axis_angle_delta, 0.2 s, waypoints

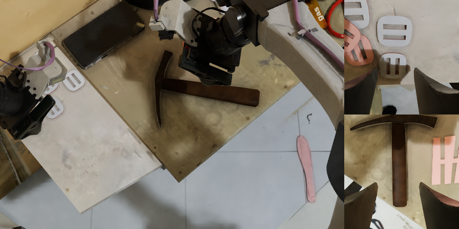R 350 -53 117, 7 46 -88, 98 -18 -2, 60. L 281 296 26, 21 -32 -92, -76 -64 5, 52. Camera -16 13 882, 34 0 -94, 0 -100 0

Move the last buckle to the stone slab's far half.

right position: 0.0 0.0 -0.1; rotation: -0.79 0.58 -0.21 0.2; gripper: 6.1
left position: -2.2 -0.5 6.5; rotation: 0.41 -0.91 -0.08 1.9; gripper: 5.1
